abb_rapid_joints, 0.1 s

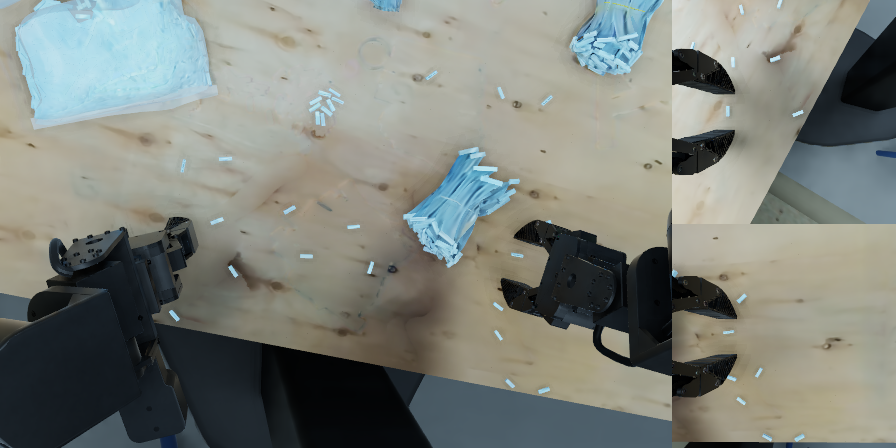R joints -47 -43 111 -115 108 -58 33, 78 -168 18, -10 3 -99, -95 29 11, 44. L joints -16 68 -86 -115 -70 1 -44, 111 235 18, 3 -10 -99, -26 96 -11, 44. Camera 297 199 850, -20 -18 -96, 3 -98 18
T_ROB_R: MoveAbsJ [-46.8,-42.7,111.0,-115.0,107.5,-58.1,32.6], vmax, fine, tool0;
T_ROB_R: g_MoveTo 43.5;
T_ROB_L: MoveAbsJ [-16.0,67.7,-86.2,-115.0,-70.5,0.8,-43.7], vmax, fine, tool0;
T_ROB_L: g_MoveTo 44.0;

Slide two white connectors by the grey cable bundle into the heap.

T_ROB_R: MoveAbsJ [-46.6,-42.5,111.2,-114.4,108.0,-57.8,32.2], vmax, fine, tool0;
T_ROB_R: g_MoveTo 43.0;
T_ROB_L: MoveAbsJ [-16.0,67.2,-86.2,-114.2,-70.6,0.6,-43.3], vmax, fine, tool0;
T_ROB_L: g_MoveTo 43.4;
